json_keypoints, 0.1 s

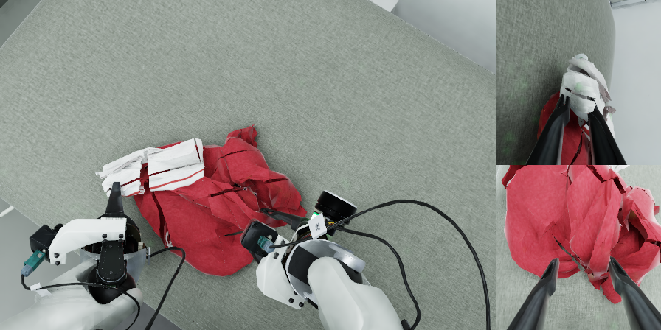R 271 63 61, 14 73 -67, 97 2 22, 40. L 222 248 45, 70 54 -47, 49 12 87, 9. Camera 159 12 812, 22 13 -97, 51 -86 0
{"right": {"points": [254.9, -24.9, 140.9, 242.0, 62.2, 53.9, 300.9, 63.4, 67.3]}, "left": {"points": [138.5, 182.9, 101.4, 229.3, 249.8, 58.0, 215.2, 246.5, 32.9]}}

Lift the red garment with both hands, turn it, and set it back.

{"right": {"points": [251.6, -47.9, 162.2, 239.2, 39.9, 75.8, 298.6, 40.6, 89.4]}, "left": {"points": [138.5, 182.7, 101.3, 227.1, 249.2, 54.1, 217.4, 246.9, 36.8]}}
